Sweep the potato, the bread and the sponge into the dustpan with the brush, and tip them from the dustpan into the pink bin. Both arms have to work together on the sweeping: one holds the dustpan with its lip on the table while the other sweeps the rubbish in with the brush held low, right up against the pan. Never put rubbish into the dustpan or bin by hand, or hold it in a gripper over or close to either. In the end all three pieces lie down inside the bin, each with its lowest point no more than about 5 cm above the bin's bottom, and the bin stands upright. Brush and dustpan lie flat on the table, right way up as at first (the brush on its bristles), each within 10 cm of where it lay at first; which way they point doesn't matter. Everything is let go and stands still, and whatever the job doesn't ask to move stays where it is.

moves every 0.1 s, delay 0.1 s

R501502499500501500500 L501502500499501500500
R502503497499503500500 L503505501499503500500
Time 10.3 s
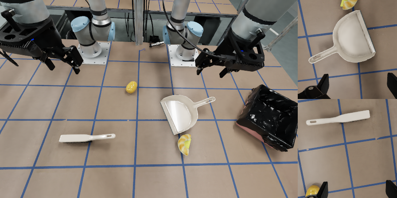C560 R431593324496600495401497513087 L562591326496600507400495509087

R506513490497510500500 L511518502494511501500
R510522482495517501500 L518530504490519501500
R516536471493528502494 L530550507484532503494
R522547462491537503494 L539566510480541505494
R526557455489544504492 L546578512476549508492
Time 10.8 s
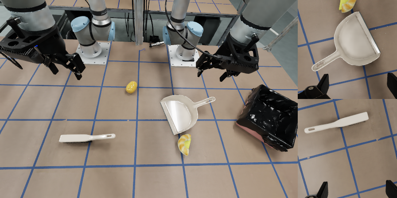C560 R433597320494600492404497527087 L567598327495600500403495523087

R529563450488548505490 L550586514475554511490
R530566448488551507495 L552590515474557514493
R531568447488552508495 L553592516475558517500
R531568446488553509500 L551589516477556519500
R532568446489553511500 L549586515479554520500
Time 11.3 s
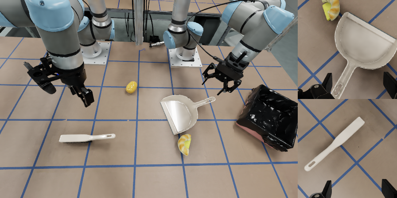C560 R441616305483598486428497570077 L581623330478596484429495571078

R532567447490552512500 L541572513483545518500
R531567447492552513500 L534558511487536516500
R528560453494546512500 L523540508491525512500
R525554459495541511500 L514524505494515508500
R519540470497530508500 L507513503497508504500
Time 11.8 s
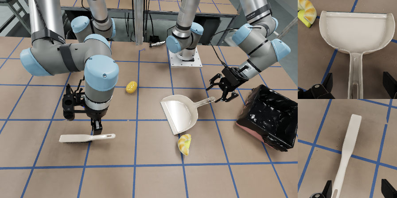C560 R450635289465593492475499597076 L592643334455588485466499594077

R513528479498521506500 L504506501498504502500
R508517488499513504500 L502502500
R505510493499507502500
R503505497500503501500
R502503499
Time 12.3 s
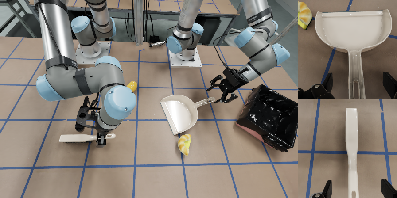C560 R453643283458591499497500600076 L593645334452587486471500596077

hold
hold
hold
hold
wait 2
R499501500 L499502500
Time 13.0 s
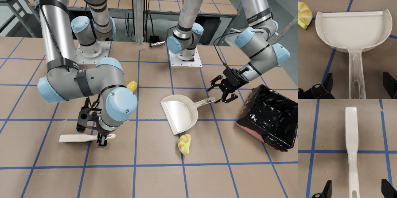C560 R454644283458591499497500600076 L594645334452586485471500596077

R498503499 L498504500
R493514499 L493514498
R489525499 L487524498
R482539499500500500488 L480538496500500500490
R477550499500500500488 L474548494500500500490
R476552499500500500480 L472550493500500500485
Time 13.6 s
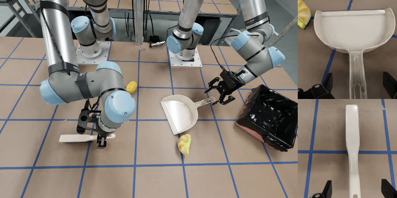C560 R452649283458591499497500600076 L591650333452587485471500596077

R476552499500500500480 L472550493500500501485
R480541499500500500483 L478539495501500501484
R485530499500500500484 L484529497501500501489
R490518500500500500460 L490518499501500500460
R494510500500500500460 L494511500500501500460
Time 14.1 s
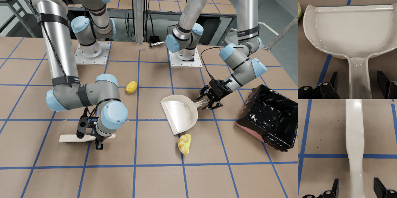C560 R446662282458591499497500600053 L584662331452587485470500596061

R496505500500500500460 L496506500500501500460
R497503500500500500460 L498504501500501500460
R498502500500500500467 L498503501500500500460
R498501500500500500477 L499502501500500500468
R499501500500500500477 L499502501500500500470
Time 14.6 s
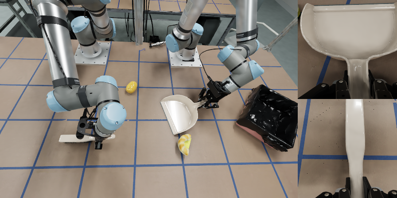C560 R445664282458591498497500600022 L583664331452587485471500596030

R499501501500500500477 L499502502501500501470
L499502502501500501470
L499501502
hold
hold
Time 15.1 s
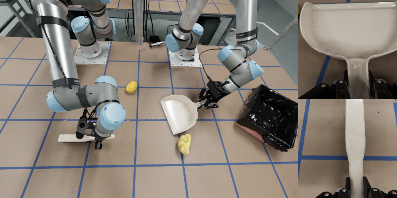C560 R445665282458591499497500600022 L583664331452587485471500596030

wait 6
R501498499
R501498499
R501498499
R501491500 L499493500500500498490
R501484500 L499485500
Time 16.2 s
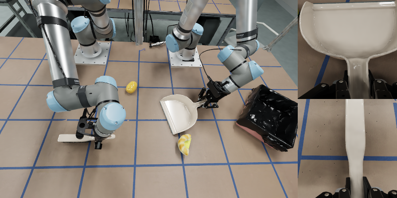C560 R445665282458591499497500600022 L583664331452586486471499596030

R504463509500497500490 L493475504501502496490
R507444517499494500490 L487467507501503495490
R514444541499486500490 L472472520501507496490
R520450563499479500490 L460480531500510497490
R525465588499470499490 L444488544500515498490
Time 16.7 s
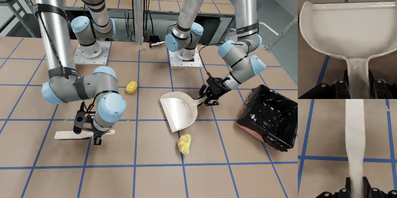C560 R446654287458591497492500600022 L580658333455588488473500596030

R529478607499463499490 L432494555500518499490
R529488620499458498490 L424498562500520499490
R528493628500455498490 L420500566500522499490
R526496631500454498490 L425503562500520498490
R523498631500453498490 L431504557500519497490
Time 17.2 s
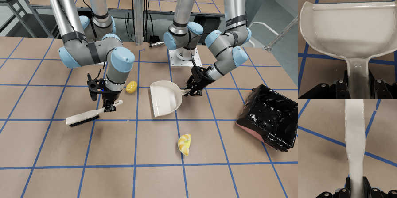C560 R454647318464591481456501590022 L561656349454589496491500600030

R520498629500453499490 L447505544500514496490
R518499627500453499490 L461505533500510496490
R515499624500453499490 L475504521500506497490
R513499622500453498490 L485502512500504498490
R511500616500454498490 L492501506
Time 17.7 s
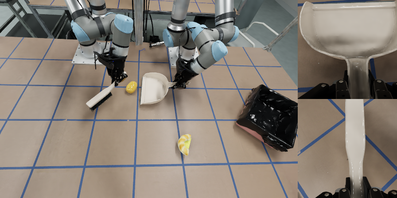C560 R461646356478592467419501558022 L546657361457590502505500600030

R509500611500455498490 L496500503
R507500595500460498490 L498500502
R505500581500465499490
R504500558500474499490
R503500540500482500490
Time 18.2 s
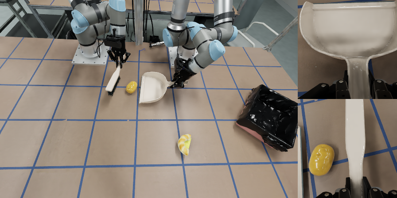C560 R464646387495592462402503518022 L544657363458591503507500600030

R502500524500489500490
R501500514500494500490
R500500507
R500500504
R500500502
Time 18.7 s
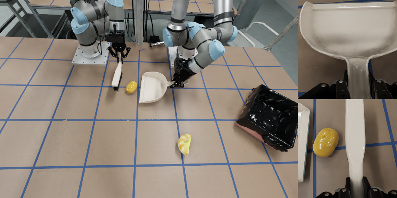C560 R464646394500592461400503506022 L544657363458591503507500600030

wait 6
R501504499 L500501500
R501507498499501501490 L500502500
R503522496498501502490 L499506500
R504536494496501503490 L499509500
R505545495496501503490 L498512500
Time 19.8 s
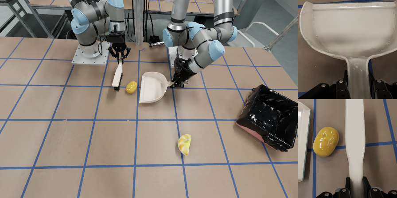C560 R465648395500592461400502506022 L544658363458591503507500600030

R505551495497501502490 L498513500
R511542497 L498511500
R517531498 L498509500
R529519498 L499506500
R538511497 L499503500
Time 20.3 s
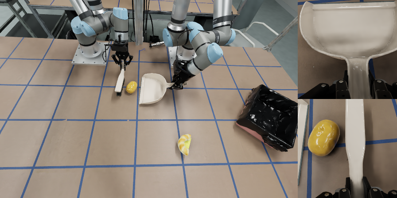C560 R468661393498591458400500507022 L544661363458591503507500600030

R547505496 L499502501
R552503496
R554501496
R555500496
R556497496
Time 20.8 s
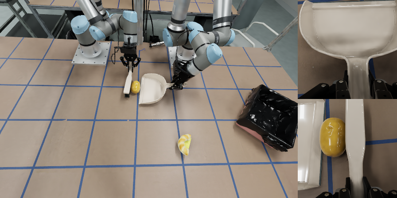C560 R481663392498591458400501507022 L544661363458591503507500600030

R556494496
R556494496
R556495497
R552496497
R547498497
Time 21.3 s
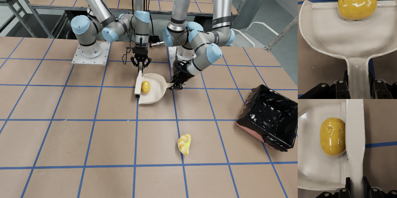C560 R498661391498591458400501507022 L544662363458591503507500600030

R536499498
R526499498
R516500499
R509500499
R505500499
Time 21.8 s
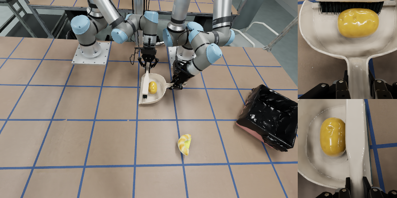C560 R508661390498591458400501507022 L544662363458591503507500600030

R502500499
hold
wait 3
R497493500
R494487500
R485465501
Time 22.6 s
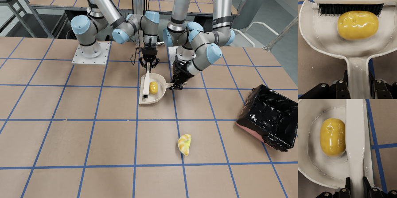C560 R509661390497591458400500507022 L544662363458591503507500600030

R477446501
R476445500 L502497499500499503490
R478449499 L504494499500499506490
R487464487500497500490 L513492496500497509490
R496477474500495500490 L522491493500495510490
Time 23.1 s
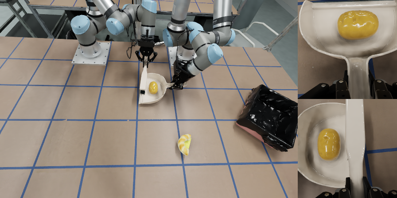C560 R504648390497591458400500507022 L544661363456590503506500600030

R506487450500490500490 L542493484500489508490
R513493430500486500490 L560495477500483506490
R519496411500483500490 L578497470500477504490
R521498399500481500490 L592499465500473502490
R523499391499479500490 L601500462500470501490
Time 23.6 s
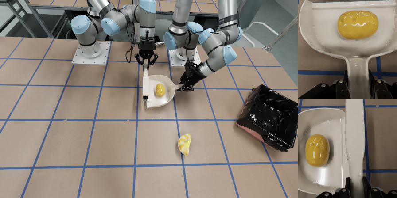C560 R505643375501591458400500496022 L558659357450586496493500600030

R524500387499479500490 L606500460500469501490
R524500385499478499490 L609500457500468500490
R524500384499478499490 L609500455500468499490
R524500384500478499490 L602499448501470498490
R524500384500478500490 L594498441502471497490
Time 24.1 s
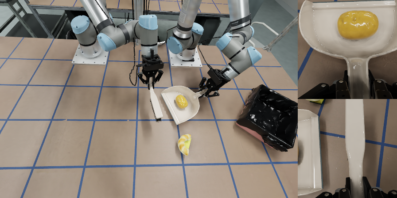C560 R513643342511591459403500474022 L589659344453586481462500593030

R524500384500478500490 L572497437503477495490
R524501385500478500490 L552496434504482494490
R523504390500479500490 L530497441505488493490
R522507395500480500490 L513497447505493494490
R517510413500483500490 L503498460504496495490
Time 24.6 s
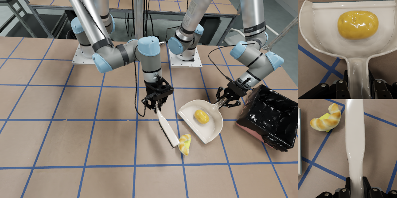C560 R520643307520591463412500453022 L609658326463589474442500582030

R513512431500487500490 L499498471503498496490
R508511454500491500490 L498499482
R505508471500494500490 L498500490
R502505484500497500490 L499501495
R501503492 L499501498
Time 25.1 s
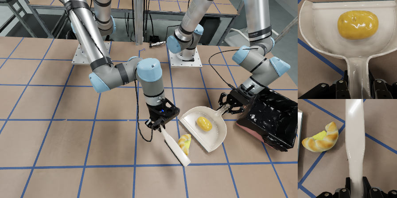C560 R524646288524591466418500442022 L610657318467591475440500580030

R500502496
R500501498
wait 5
R500503500 L500501500
R500506500
R500519500 L500505500
R500531500 L500508500
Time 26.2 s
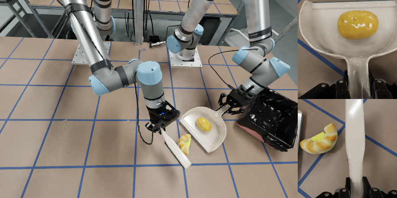C560 R524647286524591466419500441022 L609657317468591476440500580030

R500542501 L500511501
R501549502 L500513501
R506542506 L500511501
R511533510 L500509501
R521521517 L500506501
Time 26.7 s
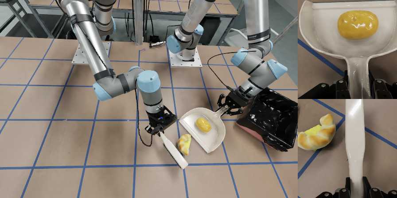C560 R525659286525591466419500441022 L609660317468591476440500580030

R530513523 L500504501
R536507527 L500502501
R540504530
R543501531
R544500532
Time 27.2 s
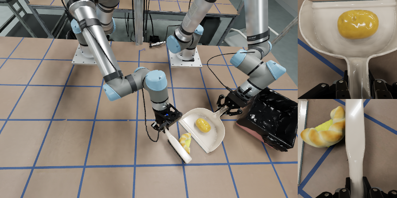C560 R533663293524591466419500441022 L609661317468591476440500580030

R544500533
R544500533
R544498533
R544496533
R541495531
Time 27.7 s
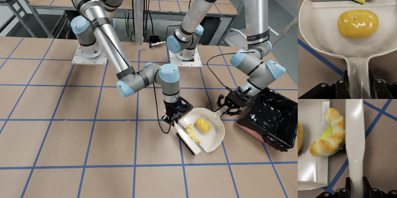C560 R546663302525591466419500441022 L610661317468591476440500580030

R537494528
R528496522
R520497516
R513498510
R508499506
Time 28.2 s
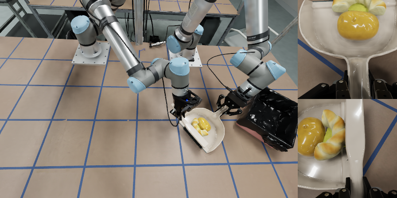C560 R556661309525591466419500441022 L609662318468591476440500580030

R504499504
R502500502
R501500502
hold
hold
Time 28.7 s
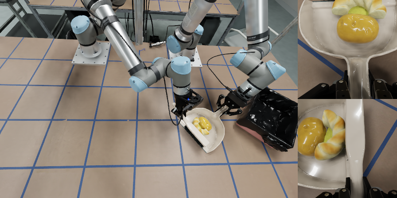C560 R557661310524591466419500441022 L609661317468591476440500580030

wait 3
R498494498
R496488497
R489467492
R483447486
R480442484 L500498500
R480443484 L501495500499500501490
R474458486499506499490 L504481502499497502490
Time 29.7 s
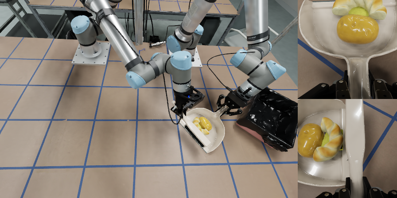C560 R554652309524591466419500441022 L610661317468591476440500580030

R469472488499511499490 L507467504498494503490
R451483486499521499490 L516448510497484503490
R435492485500530500490 L523433514496475504490
R418495482500539500490 L531423520496465504490
R405496480500546500490 L536418525495458504490
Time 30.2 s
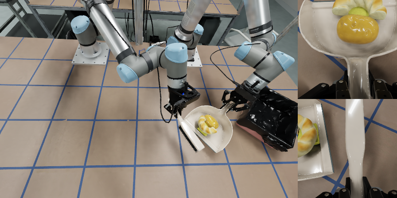C560 R542644305519591463411500454022 L613650319469590470432501573030

R397497479500550500490 L540424528495453504490
R392498479499552500490 L542431530495450503490
R390500479499553500490 L543449531496448502490
R389501479499553500490 L543465531497447502490
R389507479499553500490 L544480531498446501490
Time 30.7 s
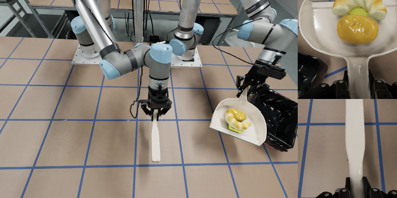C560 R512644299498591458400500504022 L625628326485587454406501533030

R389512480500553500490 L544490531499446501490
R389521480500553500490 L544495530499446500490
R389528480500554500490 L544498531499446500490
R389536481500553500490 L544501531500447500490
R390542481500553500490 L544504531500447500490
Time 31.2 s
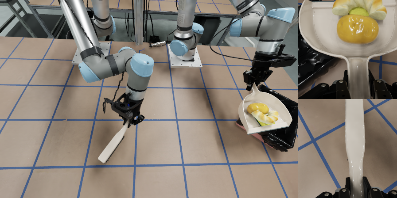C560 R479648293477591465417500556022 L638624335512587452403500477030

R398543483500549500490 L542509529501450501490
R406541484500545501490 L539513527501452501490
R426534488500535501490 L532516522502461502490
R445527490500527501490 L525518518502469502490
R465518494500517500490 L517515512502479502490
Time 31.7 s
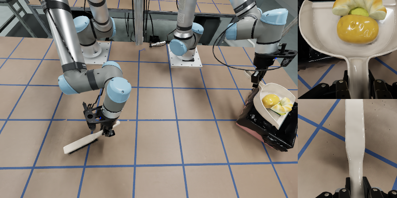C560 R450660288463591480453500588022 L650626343533588464426500433030

R479512496500510500490 L511511507501487501490
R488507498500505500490 L506507504501493501490
R494504498 L503504502500497500490
R496502499 L502503501
R498501499 L501502501
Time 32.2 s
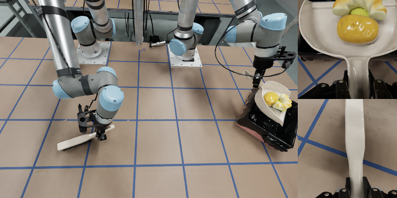C560 R444664287461591485463500593022 L654629346536588470436500423030

R498500499 L500502501
L500502501
hold
hold
hold
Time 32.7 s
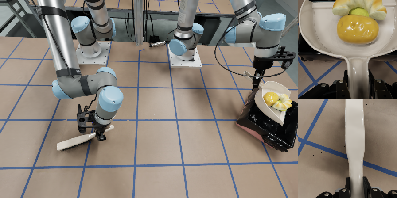C560 R443664287461591485463500593022 L654630346536588470436500423030

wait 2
R501499500500500500540 L500499499501500501490
R501499500500500500540 L500499499502500502490
R502498500500500500540 L503497497505500506490
R502498501500500500540 L505494495508500510490
R503495502500500500540 L510493491513500516490
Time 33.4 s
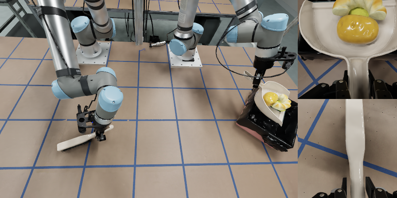C560 R443664287461591485463500593040 L654630346534590472436500423030

R504491502500500500530 L514492487517500521490
R508475504500500500516 L519492484520500524490
R512461505500500500516 L523493481522500526490
R518442507500500500507 L523493481521500525490
R523428509 L521494482520500524490
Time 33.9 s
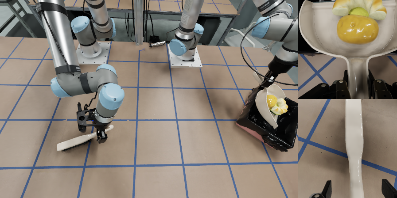C560 R445659288461591485463500593078 L659628342515598489436501423030

R523427509 L516492486518500522490
R522431509 L512490490516500520490
R517448508 L509488492516500519490
R512464506 L507487494515500519490
R507478504 L506488495514500517490
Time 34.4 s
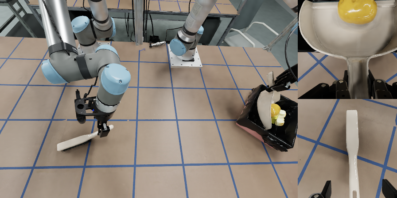C560 R451640290461591485463499593078 L663625337492599508436501423030

R504488502 L505489496513500516490
R502493501 L504493497510500512490
R501496501 L503495498507500508490
R501498501 L502498498504500505490
L501499499502500502490
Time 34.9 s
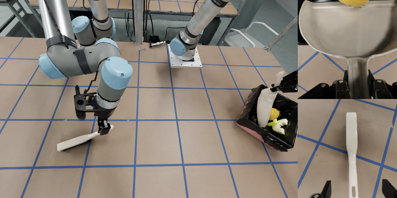C560 R452636290461591485463500593078 L665622336477595520436501423030

hold
hold
hold
hold
hold
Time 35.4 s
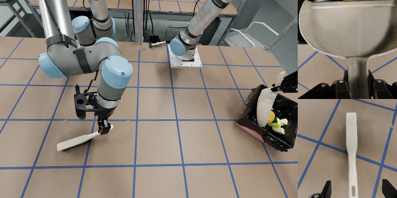C560 R453635291461591485463500593078 L665622336476595522436501423030

L499498501
L498496501499500499490
L492484506496500495490
L487472510493500492490
L481457516489500487490
L476447520486500484490
L473445519485502483490
L471447517485503482490
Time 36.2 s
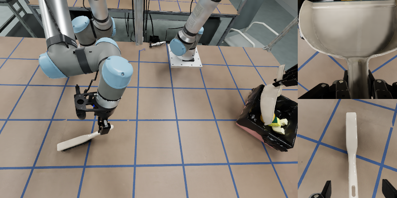C560 R453635291461591485463500593078 L661613339485598514436501423030

L465461506486512485490
L459475495487519487490
L445494483488532490490
L432508473488542491490
L418525470487550493490
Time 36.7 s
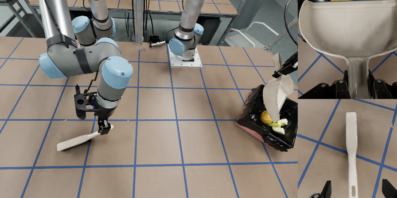C560 R453636291461591485463500593078 L650602340501600500425501434030

L408537470486555493490
L401552476485558495490
L396563482484560496490
L393574491482561498490
L391580498481561500490
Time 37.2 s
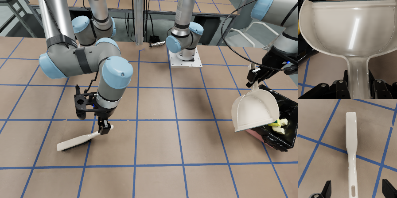C560 R453636291461591485463500593078 L623615332502599484401500484030

L392584507481560503490
L394586514481559505490
L405585519483554506490
L416583522485548507490
L438576519488537506490
